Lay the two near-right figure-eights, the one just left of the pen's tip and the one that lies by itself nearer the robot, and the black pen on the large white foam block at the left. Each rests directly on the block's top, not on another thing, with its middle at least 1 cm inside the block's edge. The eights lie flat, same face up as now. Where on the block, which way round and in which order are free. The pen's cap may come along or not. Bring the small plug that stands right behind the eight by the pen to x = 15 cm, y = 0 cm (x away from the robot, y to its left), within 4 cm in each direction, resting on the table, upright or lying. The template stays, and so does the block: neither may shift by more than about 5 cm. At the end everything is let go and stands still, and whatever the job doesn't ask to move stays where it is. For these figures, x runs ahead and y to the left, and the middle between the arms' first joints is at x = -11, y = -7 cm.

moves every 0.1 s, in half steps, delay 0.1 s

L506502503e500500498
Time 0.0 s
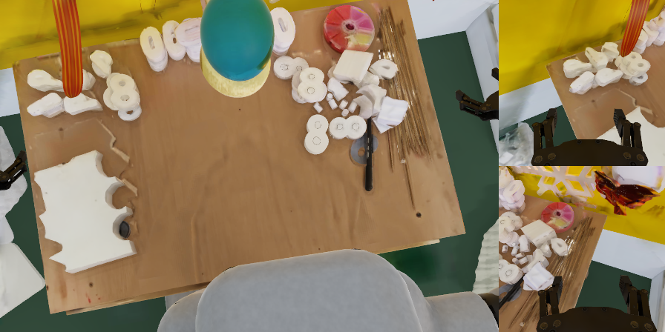C581 R599773331456559568585503552072e595724214 L390771301520556580597499477072e430724188

L521508511496500501500e499496494
L548516519492502503500e495494489
L576524523489504505500e492490483
L600534520487506504500e493486479
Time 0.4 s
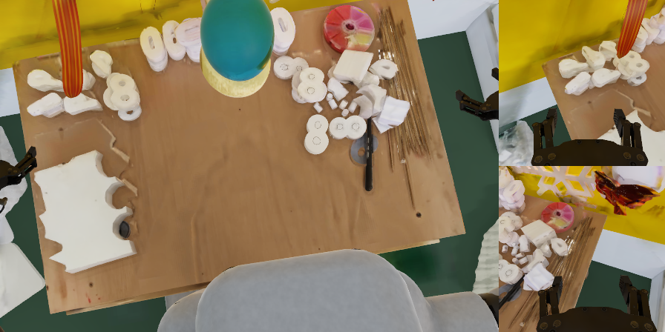C581 R599773331456559568585503552072e595724214 L396773303518559578597500478072e430723186

L622540509485508504500e491484477
L640544495483508504500e489482474
L652544479479510505500e489480474
L659542460479512505500e489480474
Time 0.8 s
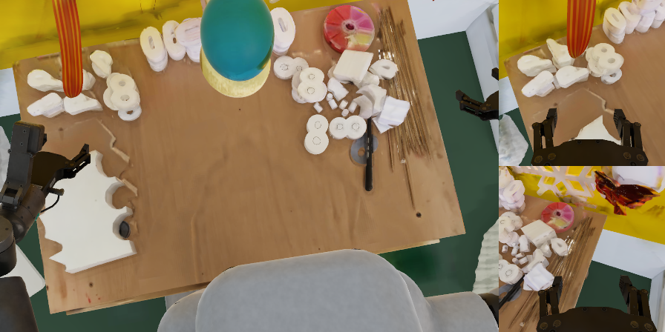C581 R599773331456559568585503552072e595724214 L419781305517568571597501475072e428720181

L657532447481512503500e489480474
L647526432482512501500e491480477
L629516429484512502500e491482479
L606510434486510502500e492484483
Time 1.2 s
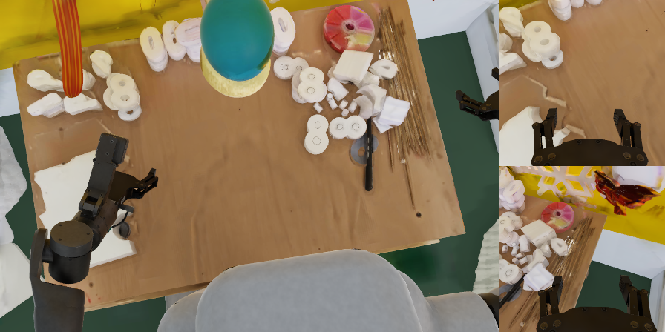C581 R599773331456559568585503552072e595724214 L448787294519578560595501469072e427716177

L578504446490508503500e493488489
L547500464494506501500e495492493
L521500483e499496496
L505500495
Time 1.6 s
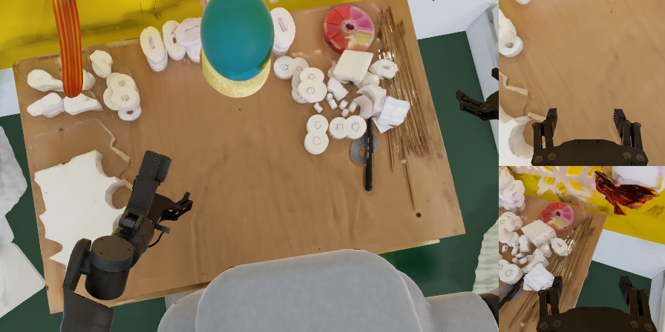C581 R599773331456559568585503552072e595724214 L461788285521582554593500464072e425714175

hold
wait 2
L508502503500498498500e503504505
L526508514501496494500e508514513
L554512530502492486500e516528529
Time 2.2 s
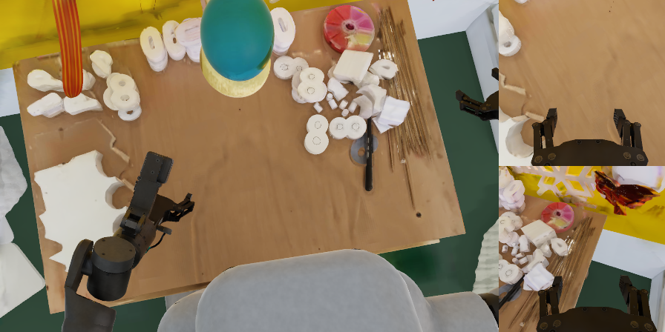C581 R599773331456559568585503552072e595724214 L462788285521582554594499465072e426715175

L583514544503490480500e522540545
L606518553501490478500e528548560
L627518558499490478500e532552577
L643514558497492479500e536552590
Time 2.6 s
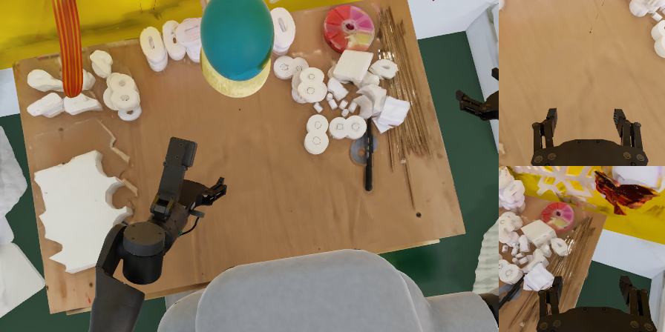C581 R599773331456559568585503552072e595724214 L479792293527578556595486473072e431722185

L654512552494496483500e538546602
L656510542493498489500e539538610
L647510531493502495500e538528616
L633512518491506505500e538518620
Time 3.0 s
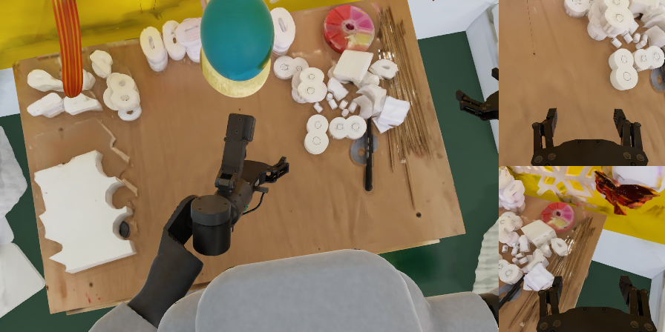C581 R599773331456559568585503552072e595724214 L509795302533578553594475478072e438730204

L605516513492508515500e538508620
L580516507493510519500e535496612
L550516507496508526500e530488601
L523514511500506528500e528484589
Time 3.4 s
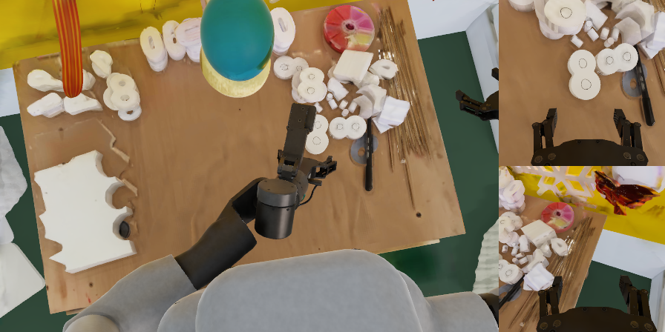C581 R599773331456559568585503552072e595724214 L528799303527585546596483476072e445732226

L508512513501506524500e522482572
L496508514501504520500e517484553
L494504511502502514500e510490532
L499500506501502506500e504496515
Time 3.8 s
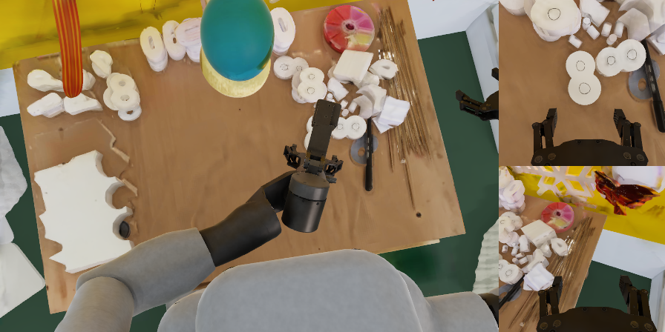C581 R599773331456559568585503552072e595724214 L530802304514588545596498473072e449729239

hold
hold
hold
hold
L501516504500500500483
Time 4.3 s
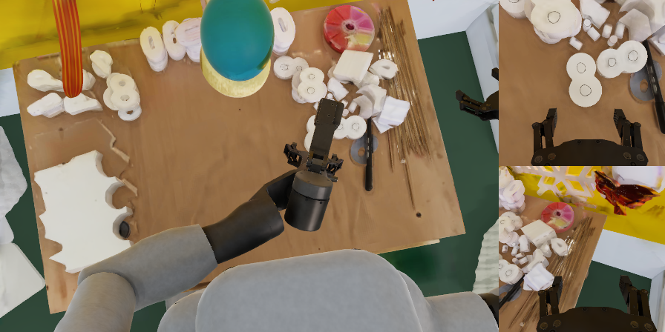C581 R599773331456559568585503552072e595724214 L530802305513588545596500472072e450729241

L503530508500500500483
L502536516502498500489
L505534523
L505522525
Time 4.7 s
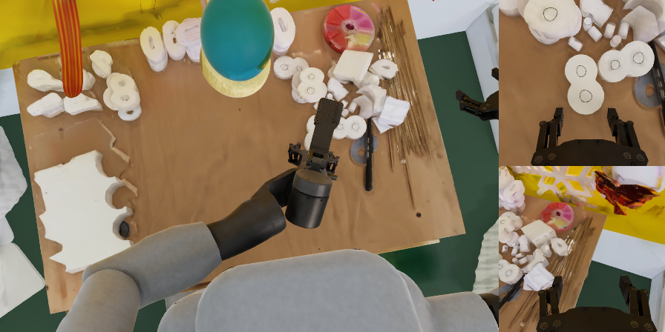C581 R599773331456559568585503552072e595724214 L530807307513588545596500473057e452728242

L504510527
L503502521
L502500512
L501498508500500500480e498494514
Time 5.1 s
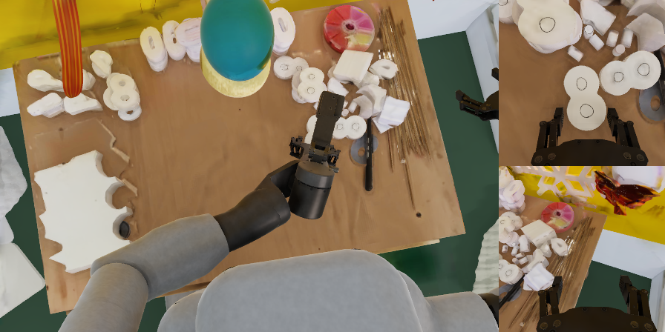C581 R599773331456559568585503552072e595724214 L531810310513588545596500472057e455727244

L501498506500500500480e498494512
L499498506502500500487
L498500502500500500493
L500500500500500500493
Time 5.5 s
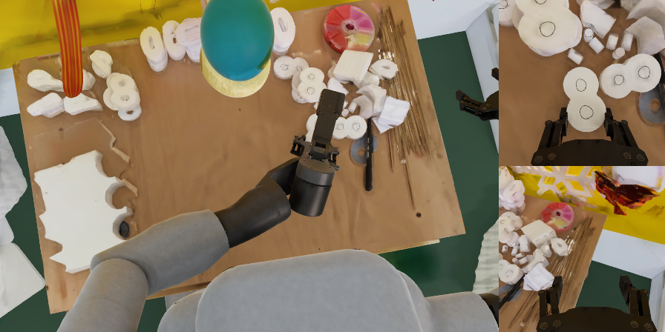C581 R599773331456559568585503552072e595724214 L532810311513588545596500472044e455727246

L500500500500500500493
L499480496
L497462494
L497454492
L497456492
L499476496
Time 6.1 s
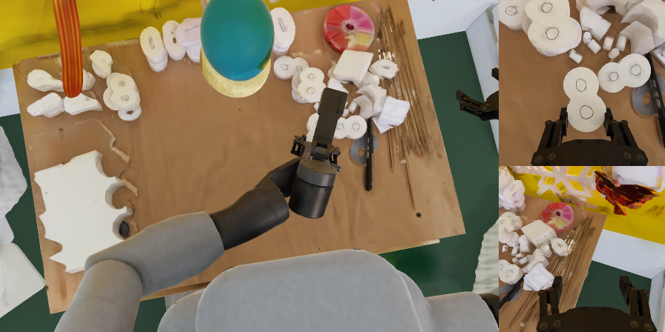C581 R599773331456559568585503552072e595724214 L531803309513588545596501472044e453727245

L498492500
L496502499
hold
hold
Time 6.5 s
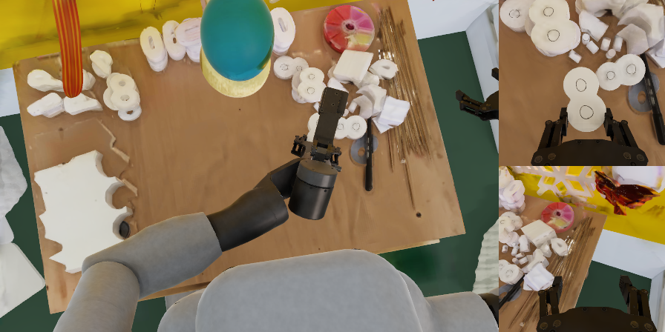C581 R599773331456559568585503552072e595724214 L531800309513588545596500472044e451727245

L478496497500502500490
L456492494500506500490
L439490491500516500504
L436486493500526500500
L434486493502534500500
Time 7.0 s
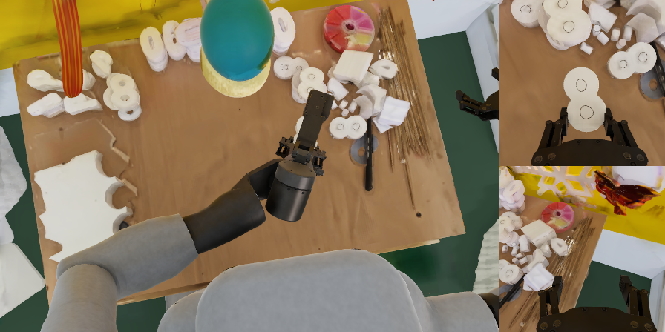C581 R599773331456559568585503552072e595724214 L523799307517589543593500464043e441726244

L438486493502536500500
L436488495502536502500
L438488495502536500500
L436490495502536500500
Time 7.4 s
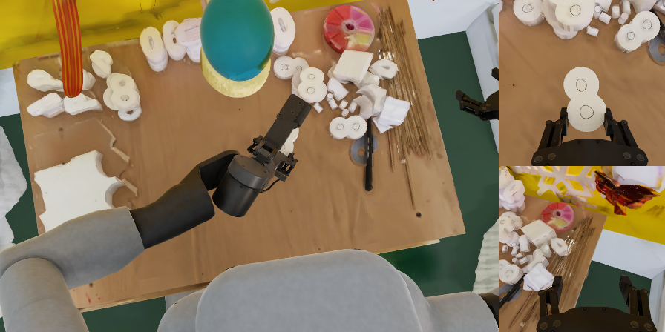C581 R599773331456559568585503552072e595724214 L512797305529588537581499441043e423718247

L434490495502536502500
L436490495502536502500
L436490495502536502500
L436492495502536502500
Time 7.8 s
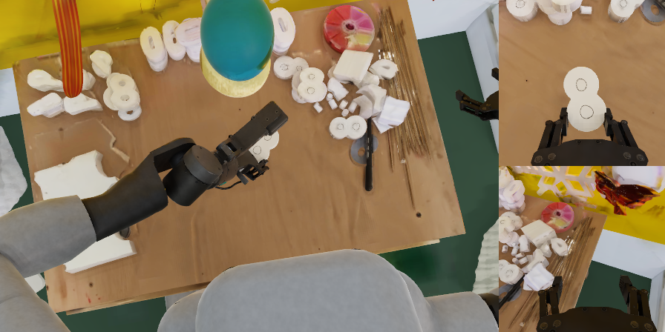C581 R599773331456559568585503552072e595724214 L500795303538588528562499422043e409706250

L436492495502536502500
L434492495502536502500
L432492497502536502500
L428492496502530502500
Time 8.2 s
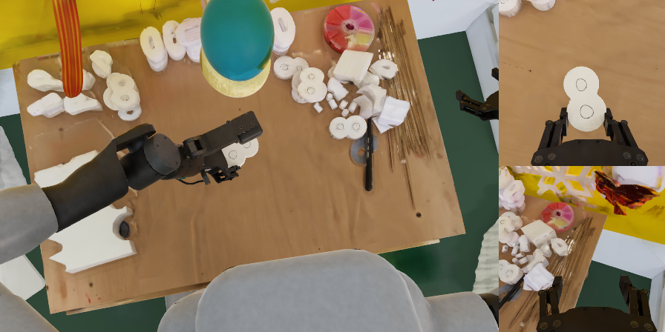C581 R599773331456559568585503552072e595724214 L488793300544588517538499408043e401694251

L426492496502524502500
L424492493500514502500
L426492494
L426492492
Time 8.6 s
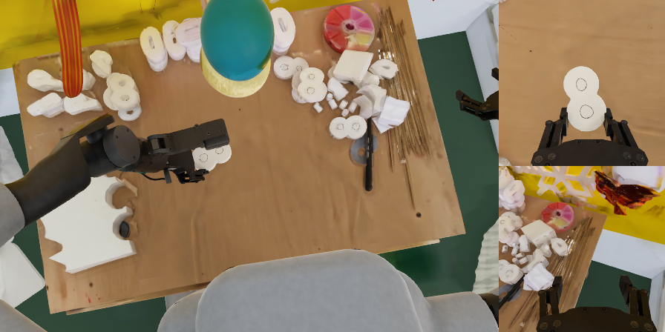C581 R599773331456559568585503552072e595724214 L474792299546588511524500403043e395686248

L429492490
L429492490
L429494490
L427494490
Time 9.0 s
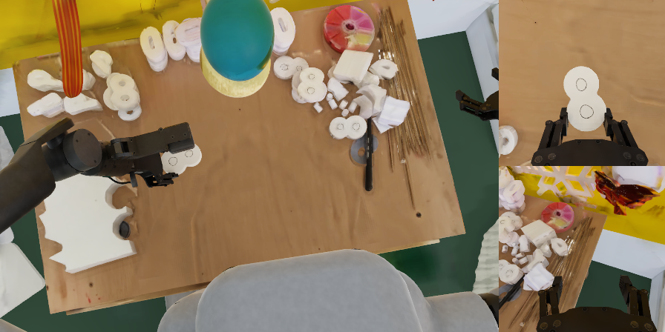C581 R599773331456559568585503552072e595724214 L461790297546588511524499403043e389681241

L427494490
L427496490
L427496490
L427496488
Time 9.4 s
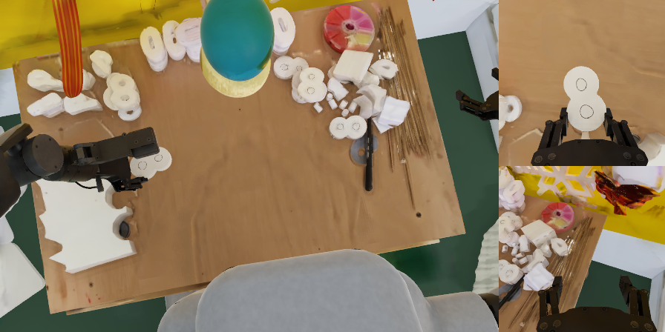C581 R599773331456559568585503552072e595724214 L447789295546588511524500403043e386677235

L427496490
L427498488
L427498490
L427498488
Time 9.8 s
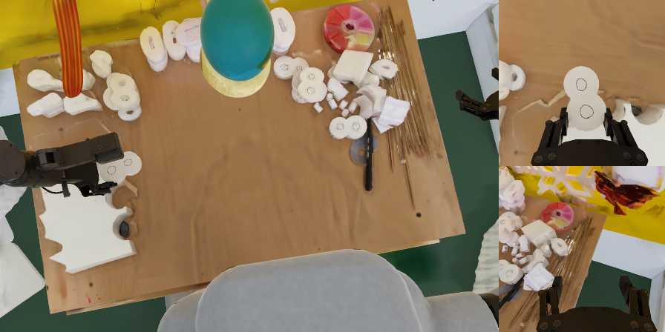C581 R599773331456559568585503552072e595724214 L433788292546588511524500403043e384674229

L427496488
L425498488
L425500490
L439522489
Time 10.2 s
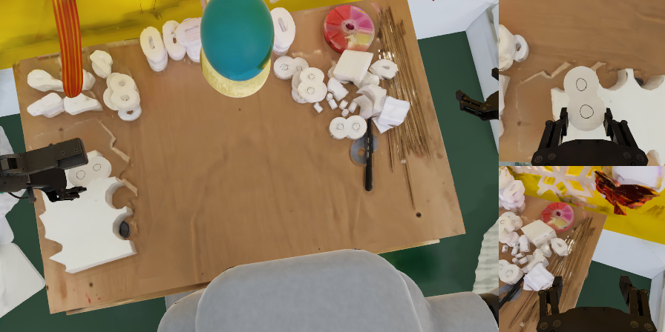C581 R599773331456559568585503552072e595724214 L419787290546588511524500403043e383673226

L451542489
L477534491
L493524495
L502524500
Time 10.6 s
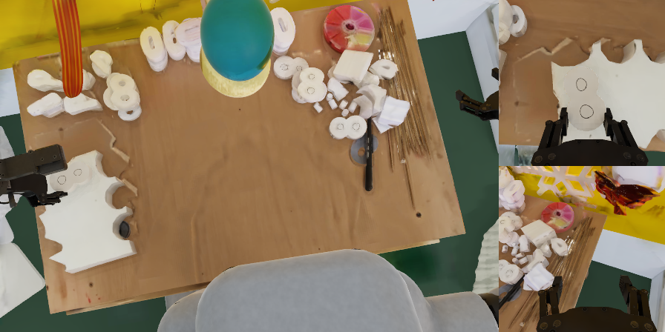C581 R599773331456559568585503552072e595724214 L411793289545589511525500403043e384675227

L500520498
L501512496
L500504498500500498515
L502502498500500498515
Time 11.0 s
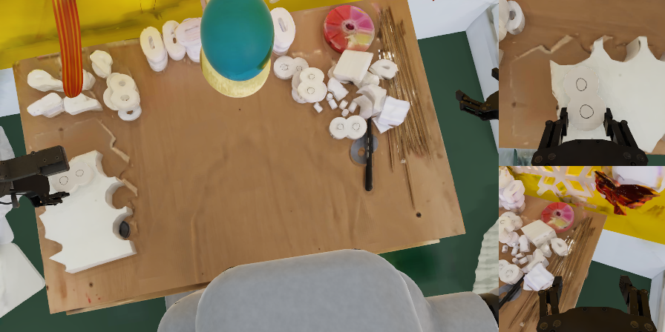C581 R599773331456559568585503552072e595724214 L411796289545588511525500403045e384676229

L500502498500500500511
hold
hold
hold
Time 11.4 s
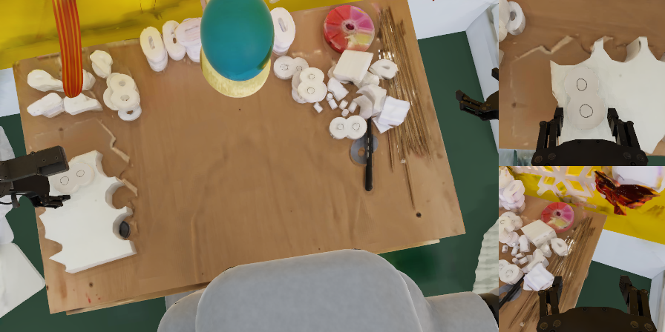C581 R599773331456559568585503552072e595724214 L411796289546588512525500403057e384676229

hold
L500482498
L498464498
L492452503
L487452504
L491470505
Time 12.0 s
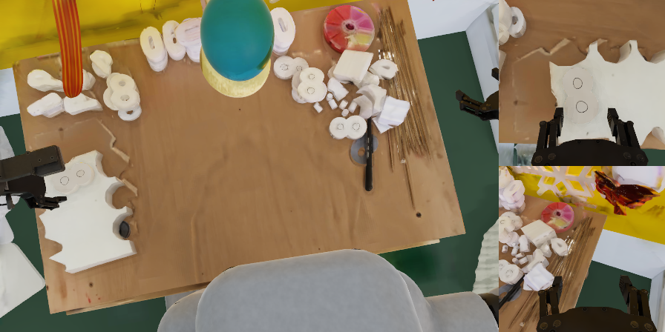C581 R599773331456559568585503552072e595724214 L410790288546588511524499403057e383673226

L495488503
L500496502
L498496502
L499498504
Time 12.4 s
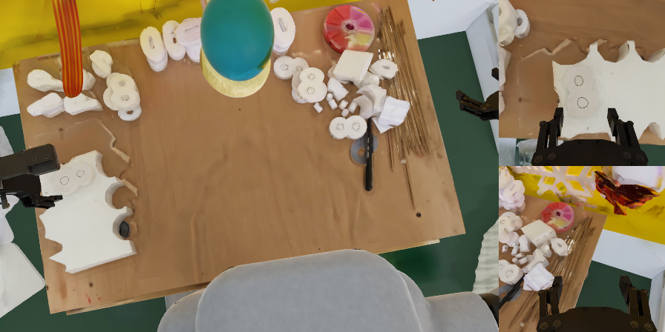C581 R599773331456559568585503552072e595724214 L409787288546588511525500403057e383672224

L497498504
L497498504
L499498504
L500498502
L500498502
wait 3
L522500505
L543500508
L563502513
L569502514
L573502512
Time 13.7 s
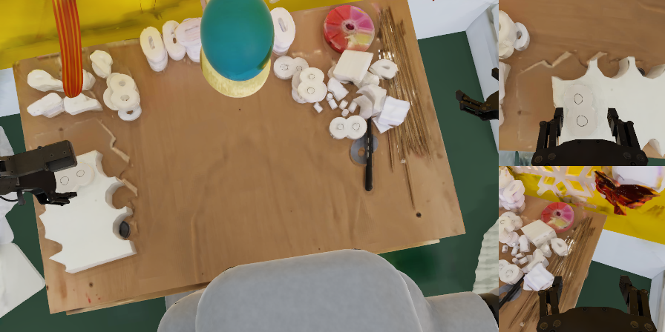C581 R599773331456559568585503552072e595724214 L418788290545589511525500403057e383672225

L573504512501502496500
L575504512501500492500
L573504512501498490500
L574506508501500490500
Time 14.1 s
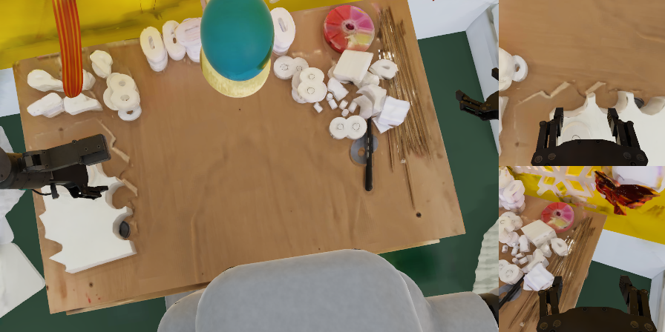C581 R599773331456559568585503552072e595724214 L432789293548587512525500403057e384675229

L573506510503500490500
L573506510503498490500
L572508508502498488500
L574508508502500488496
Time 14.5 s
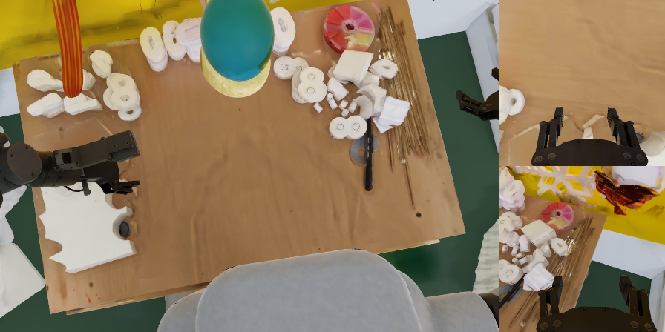C581 R599773331456559568585503552072e595724214 L446790295553583515526500403057e386678233

L571508510501500490500
L571508512501498490495
L571510510502498488500
L569510510502500488500
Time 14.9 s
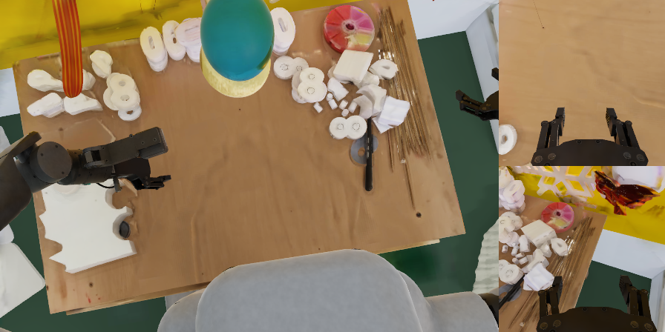C581 R599773331456559568585503552072e595724214 L460791297559579516527500404053e389683238

L569510510503500490500
L571510512503498490500
L572510508502498488500
L571510510502498488500
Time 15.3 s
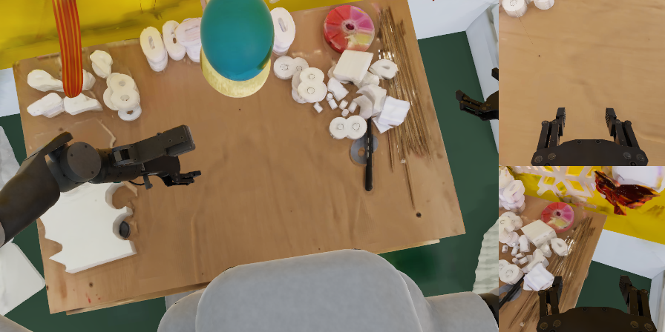C581 R599773331456559568585503552072e595724214 L474793300565574519527500404052e393689242

L569510510501498490500
L571510510503498490500
L571510510503500492500
L571510510501500494500
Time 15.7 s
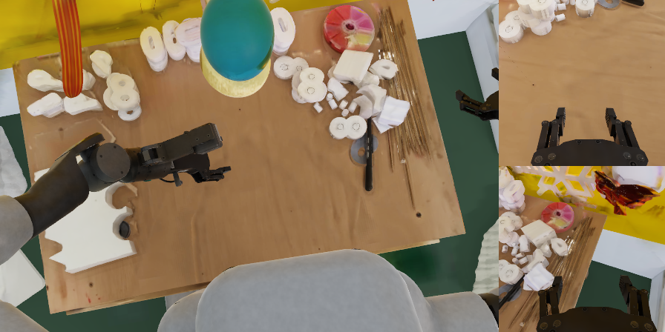C581 R599773331456559568585503552072e595724214 L488795302570569521528500404052e399695247

L569510514
L569512514
L569510516
L570508516
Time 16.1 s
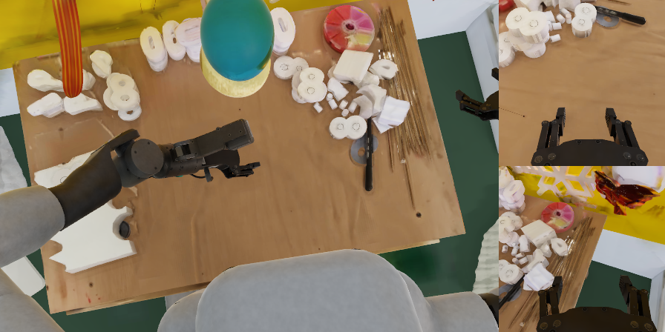C581 R599773331456559568585503552072e595724214 L502797305571568521528500404052e406701252

L568508518
L568508520
L568510522
L568508522
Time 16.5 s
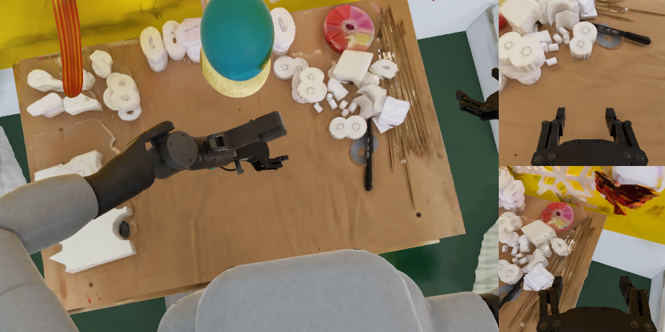C581 R599773331456559568585503552072e595724214 L516799308571567521528500404052e415705257

L564508521
L538504515
L533504513
L532508515
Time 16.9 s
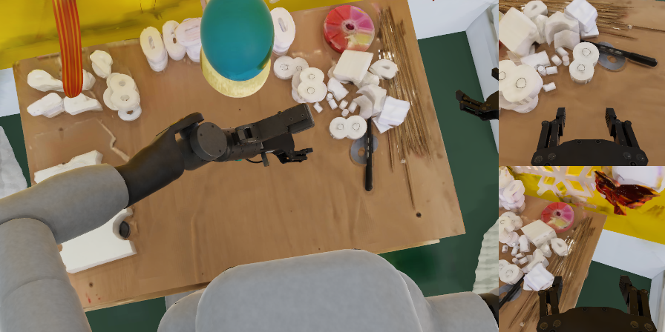C581 R599773331456559568585503552072e595724214 L526800312571567521528500404052e424708261

L539504513
L527504510
L521504507
L518504504
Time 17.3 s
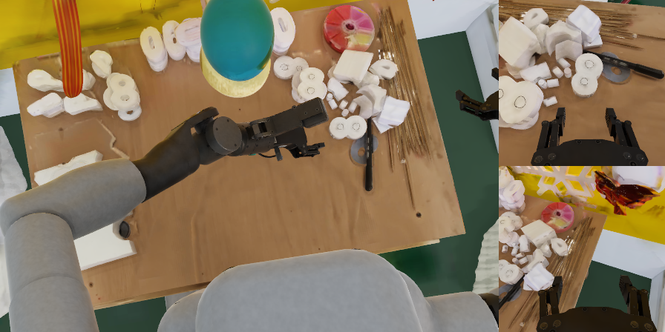C581 R599773331456559568585503552072e595724214 L532800315571567521528501404052e430710263

L516502504
L514502504
L514502504
L512502504
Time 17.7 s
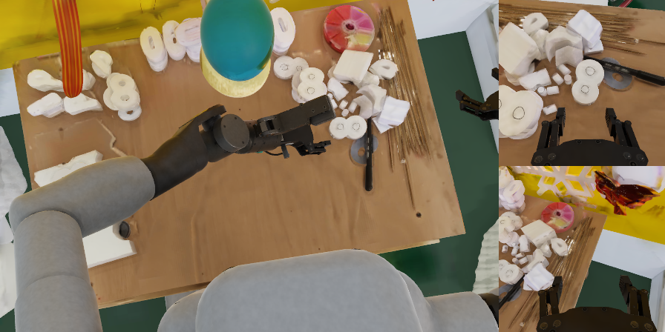C581 R599773331456559568585503552072e595724214 L535801316571567521528501404052e433710264

L512502504
L508502501
L504502501
hold
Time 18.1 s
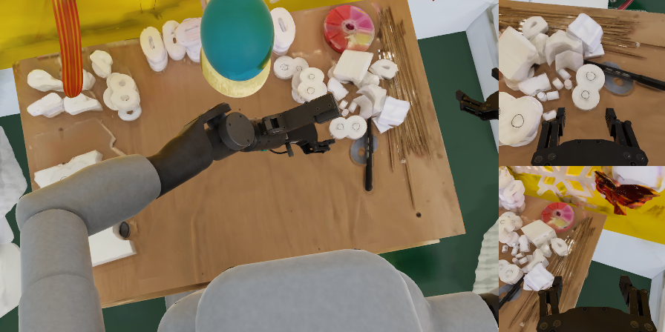C581 R599773331456559568585503552072e595724214 L537801316571567521528501404052e435711264

hold
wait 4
L506514499
L512528500
L518536500
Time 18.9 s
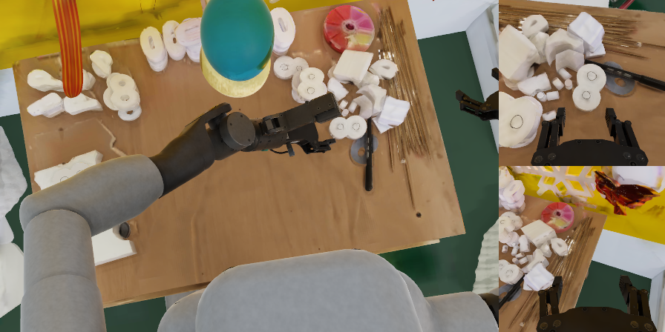C581 R599773331456559568585503552072e595724214 L538803317571567521529500404052e437711264

L520538501
L522526503
L524514503
L516506504
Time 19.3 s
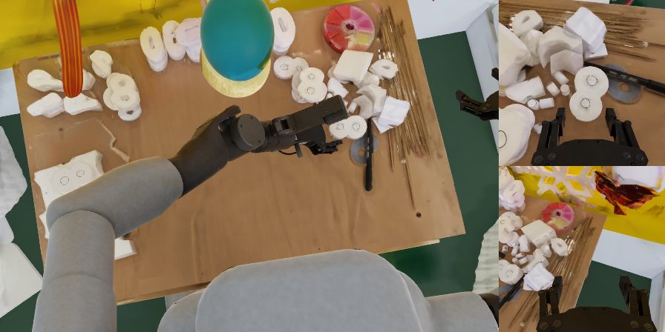C581 R599773331456559568585503552072e595724214 L542808318571567521529500404052e445714264

L510504501
L502502500500500498479
L500500498500500498479
L498502500500500500486
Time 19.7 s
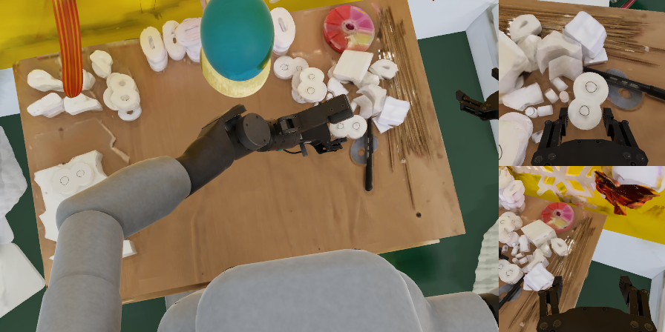C581 R599773331456559568585503552072e595724214 L544809318571567521529500404044e447714264

L498502502500500500489
L498502502500500500490
L498502502500500502490
L494482499
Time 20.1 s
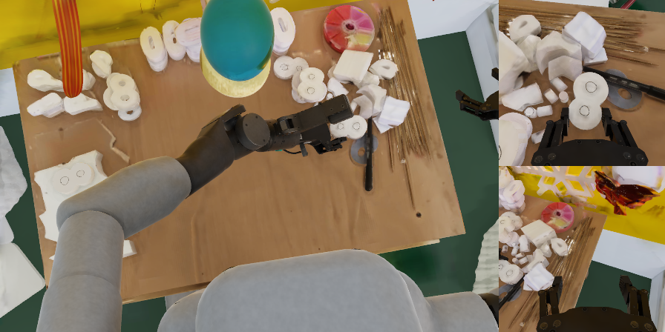C581 R599773331456559568585503552072e595724214 L544809318572567521528499404041e447714264

L490464499
L488454502
L488454502
L492472501
